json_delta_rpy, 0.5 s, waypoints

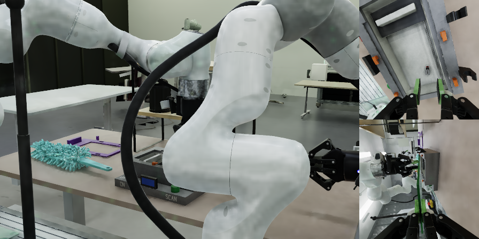R 354 -445 128, -2 100 -10, 1 -10 -100, 5. L 372 -137 106, 2 2 -100, 94 -35 1, 34. Camera -639 -652 458, 85 47 -22, 49 -87 0

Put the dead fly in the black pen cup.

{"right": {"position": {"x": 0.0, "y": -0.1, "z": -0.1}, "grip": 0.00}, "left": {"position": {"x": -2.5, "y": -5.2, "z": -9.4}, "rotation": {"roll": -0.9, "pitch": 1.1, "yaw": 0.7}, "grip": 0.40}}
